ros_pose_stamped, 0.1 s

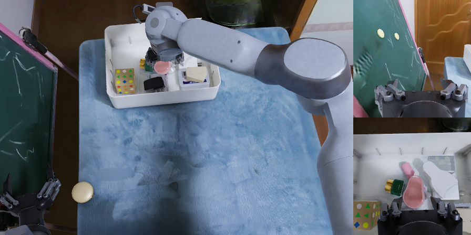R 709 -220 58, 29 -10 -95, -33 -94 0, 62. L 535 219 132, 94 -13 -30, -14 -99 0, 90. Camera 127 22 1016, 39 -19 -90, -44 -90 0
right_pose: {position: {x: 0.7093, y: -0.2198, z: 0.0581}, orientation: {x: 0.973, y: -0.167, z: 0.155, w: 0.025}}
right_gripper: {position: 0.0619}
left_pose: {position: {x: 0.5354, y: 0.2194, z: 0.1318}, orientation: {x: 0.804, y: -0.056, z: 0.590, w: 0.041}}
left_gripper: {position: 0.0898}

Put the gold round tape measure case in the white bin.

right_pose: {position: {x: 0.7109, y: -0.2197, z: 0.0590}, orientation: {x: 0.973, y: -0.166, z: 0.156, w: 0.025}}
right_gripper: {position: 0.0633}
